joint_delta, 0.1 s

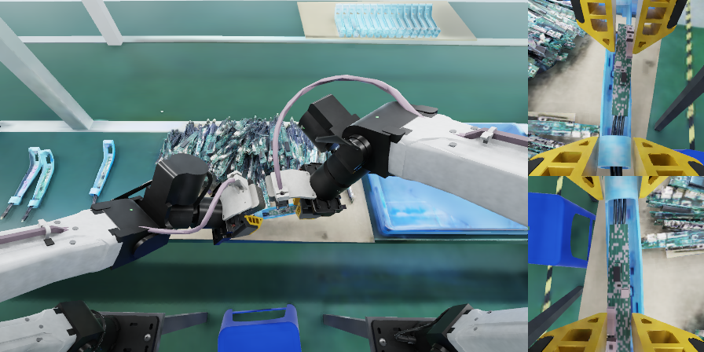R joints 36 96 70 -55 -20 -63, 237 -70 109, -8 37 -93, 98 18 -1, 14. L joints -39 83 33 9 30 22, 222 20 99, 19 -80 -57, -97 -24 1, 20. Camera 57 -1 559, 49 1 -87, 2 -100 -1

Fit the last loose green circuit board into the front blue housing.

R504501501508495505486 L500500500500502500488
